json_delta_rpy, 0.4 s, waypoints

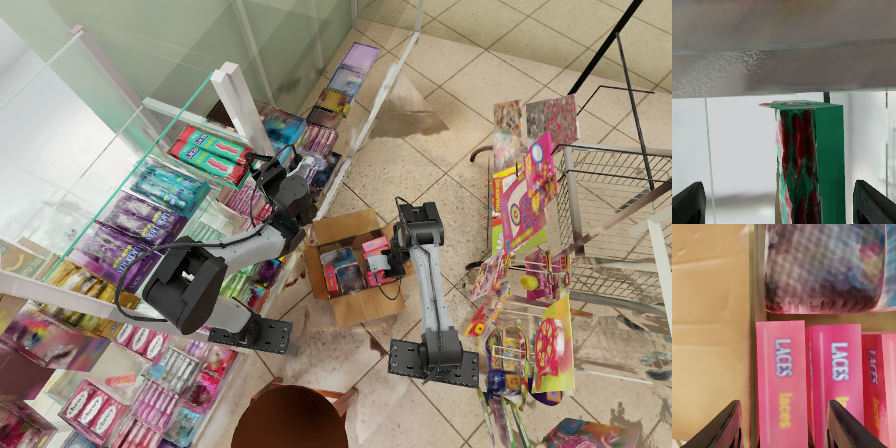R 313 -93 231, -19 37 -91, 91 41 -2, 41. L 351 243 811, 60 80 -1, -3 1 -100, 72. Camera -72 -74 1496, 40 13 -91, 16 -98 -7

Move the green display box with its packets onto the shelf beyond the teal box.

{"right": {"position": {"x": -1.3, "y": 3.8, "z": -7.8}, "rotation": {"roll": 0.6, "pitch": -0.6, "yaw": 0.5}}, "left": {"position": {"x": -7.7, "y": -0.2, "z": 15.2}, "rotation": {"roll": -0.1, "pitch": 0.0, "yaw": 0.0}, "grip": 0.74}}
